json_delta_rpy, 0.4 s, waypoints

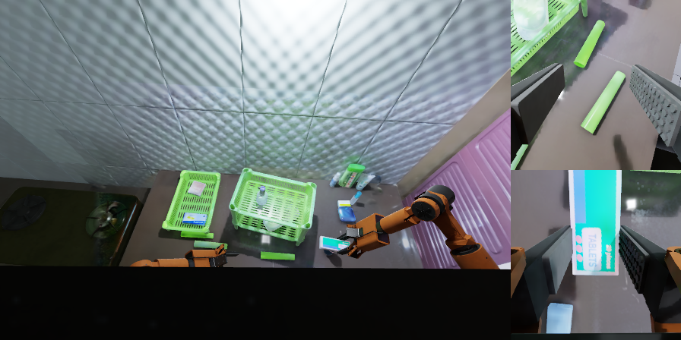R 292 -299 177, 5 26 -97, 98 -20 -1, 38. L 235 54 160, 21 -64 -74, -95 -32 0, 56. Base. Camera 57 -1 944, 59 0 -81, 1 -100 0

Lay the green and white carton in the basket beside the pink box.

{"right": {"position": {"x": -30.5, "y": 135.2, "z": -11.0}, "rotation": {"roll": 0.1, "pitch": 0.1, "yaw": 18.3}, "grip": 0.49}, "left": {"position": {"x": -4.3, "y": -5.3, "z": -1.1}, "rotation": {"roll": 0.1, "pitch": -0.2, "yaw": 0.3}, "grip": 0.77}}
